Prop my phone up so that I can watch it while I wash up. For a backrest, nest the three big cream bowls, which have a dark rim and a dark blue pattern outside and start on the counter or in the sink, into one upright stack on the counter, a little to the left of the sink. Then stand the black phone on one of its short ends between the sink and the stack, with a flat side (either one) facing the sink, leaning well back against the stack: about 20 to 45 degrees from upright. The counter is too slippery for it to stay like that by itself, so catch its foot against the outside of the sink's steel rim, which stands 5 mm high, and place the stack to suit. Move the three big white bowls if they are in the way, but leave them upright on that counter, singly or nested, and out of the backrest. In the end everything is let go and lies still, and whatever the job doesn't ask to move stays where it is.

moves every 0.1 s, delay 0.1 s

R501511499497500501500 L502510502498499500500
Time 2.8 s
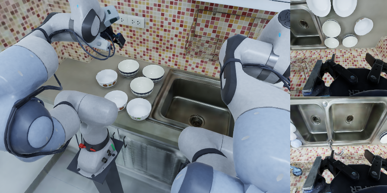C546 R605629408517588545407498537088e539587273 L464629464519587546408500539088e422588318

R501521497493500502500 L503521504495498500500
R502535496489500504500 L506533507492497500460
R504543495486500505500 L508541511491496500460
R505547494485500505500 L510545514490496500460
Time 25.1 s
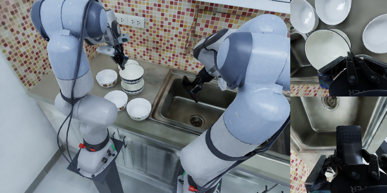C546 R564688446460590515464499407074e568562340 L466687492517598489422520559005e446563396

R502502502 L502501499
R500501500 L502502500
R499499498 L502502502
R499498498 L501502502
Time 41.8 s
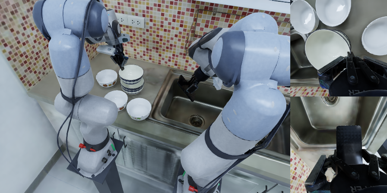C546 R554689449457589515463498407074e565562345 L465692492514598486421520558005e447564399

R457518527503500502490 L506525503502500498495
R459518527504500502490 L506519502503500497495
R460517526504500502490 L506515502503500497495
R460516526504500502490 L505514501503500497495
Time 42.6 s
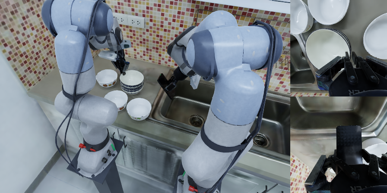C546 R528696460451585516464497407074e553566359 L465699493513598485421519558028e449566405

R461517526505500502490 L501496500502499497510
R461517526504500502490 L500485501502500497500
R462517526504501502490 L493473501
R461517526504501502490 L487462502
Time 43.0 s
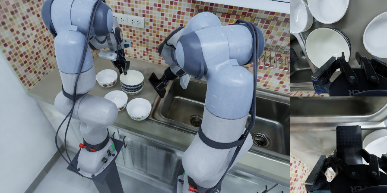C546 R515699465447583517464497407074e547570365 L466697494514598487421519558038e448566404

R468515523505501501490 L475460499
R474514520505501501490 L465463497
R486510515504501500490 L458469495
R495507511504501499490 L455474494
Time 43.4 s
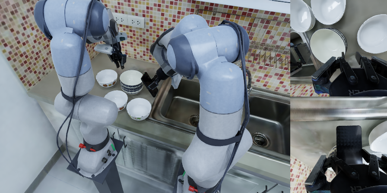C546 R505702470445582518465497406074e543573369 L459686496517598488421521557038e445564399

R501504508504502499490 L455478494
R502503506504502499490 L458480494
R502503505503502499490 L467485494
R502503504503502499490 L472487494
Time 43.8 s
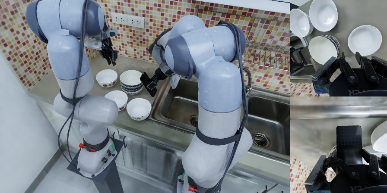C546 R505703471445582519464497407074e542574370 L447681496517598488421521557038e443563396

R502503503 L477488494
R501504501 L479489494
R501503500 L480490495
R501502499 L482491495
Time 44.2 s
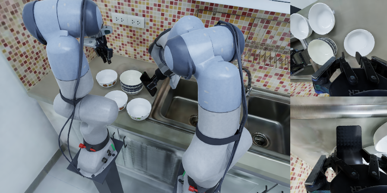C546 R505703472446582521463500407074e542574371 L442678496517598488421521557038e441563395

L486494494
L487494494
R501498499 L488494494
L487494494
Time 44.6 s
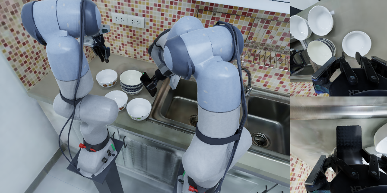C546 R505704472447582521463500407074e541574371 L439677496517598488421521557038e441563394

L486493494
L487494494
L489495494
L492496494
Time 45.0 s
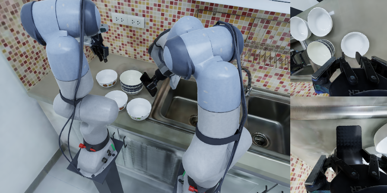C546 R505704472447582521463500407074e541574371 L437675496517598488421521557038e441563394

L493497494
L494497494
L495497494
L497498496
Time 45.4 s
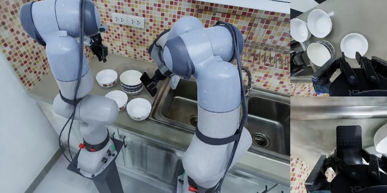C546 R505704472447582521463500407074e541574371 L436675495516598487421521558038e440563394

L499499497
L501501498
L502502498
L502503498
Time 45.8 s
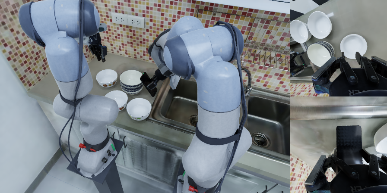C546 R505704472447582521463500407074e541574371 L435674494516598487421520558038e440563393

L502503498
L501502499
hold
hold
hold
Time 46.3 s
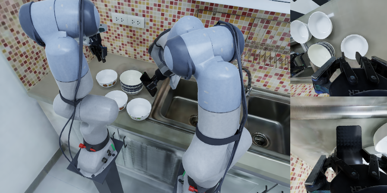C546 R505703472447582521463500407074e542574370 L436675494516598487422521558038e440563393

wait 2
R501505501
R501510502
R502513502
R502515503
R502517504
R501518505
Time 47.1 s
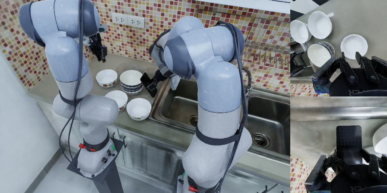C546 R505705471446582521463499407074e541574371 L435675494516598487421520558038e440563393

R501517506
R501517506
R500514507
R500511508
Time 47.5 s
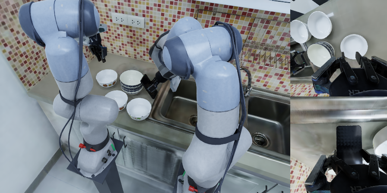C546 R506707470446582521463499407074e541575372 L435675494516598487421520558038e440563393

R499509508501499500514
R499508509501499500514
R499508509501499500514
R499508509500500500510
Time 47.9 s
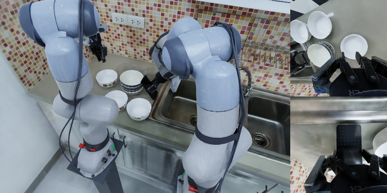C546 R506707470446582521463500407088e541575372 L435675494516598487421520558038e440563393

R500509508
R500509506
R500508504
R500504502
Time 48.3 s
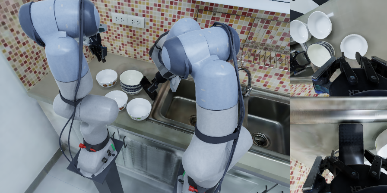C546 R506709472446582521463499407088e540576374 L435675494516598487421520558038e440563393

hold
R500498499
R500498499
R506488496
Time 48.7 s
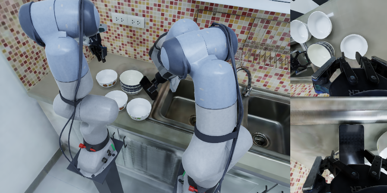C546 R506710472446582520463499407088e540577375 L435675494516598487421520558038e440563393

R512479494
R520467491
R527457486
R530452479
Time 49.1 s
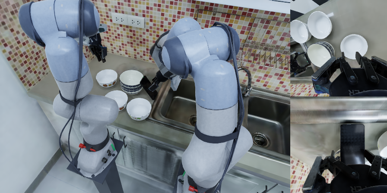C546 R509706474447582522464502407088e542575372 L435675494516598487421520558038e440563393

R530450474
R525457473
R520464474
R513478477497500500500
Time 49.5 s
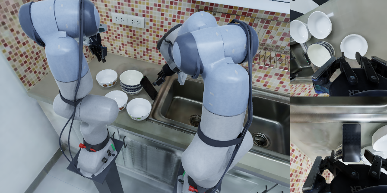C546 R517693472446581523464502407088e548570365 L435675494516598487421520558038e440563393

R508489480497500500500
R504496482496500499500
R503499484496500499500
R503499486497500499500
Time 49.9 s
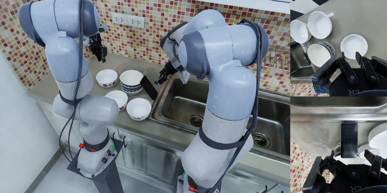C546 R518691470445581523464502407088e550568362 L435675494516598487421520558038e440563393

R503498487497500499500
R503497489
R501495491
R500495495
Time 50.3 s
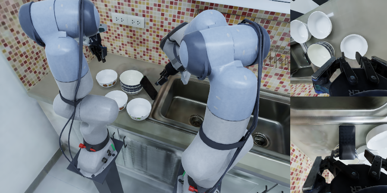C546 R519691468446582521464500407088e551567361 L435675494516598487421520558038e440563393

R500497497
hold
R499502501
R499503502
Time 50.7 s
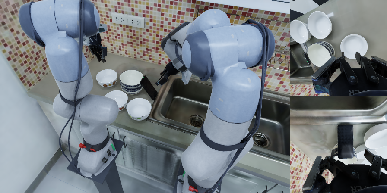C546 R519690467446581521464500407088e552567359 L435675494516598487421520558038e440563393

R499502502
R500502503
R501502503
R501502503
R501502503
R500502503
R500502503
R500502503
R500502503
R500502503
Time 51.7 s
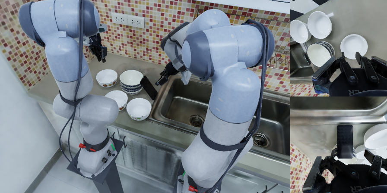C546 R518690466446582521464500407088e552567359 L435675494516598487421520558038e440563393

R500501503
R500500503
hold
hold
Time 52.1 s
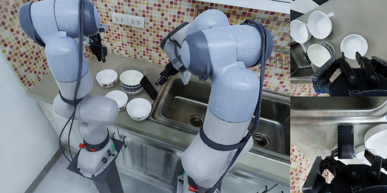C546 R518690467446582521464500407088e552567360 L435675494516598487421520558038e440563393

hold
hold
hold
hold
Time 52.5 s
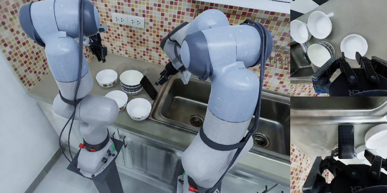C546 R518690467446582521464500407088e551567360 L435675494516598487421520558038e440563393

done
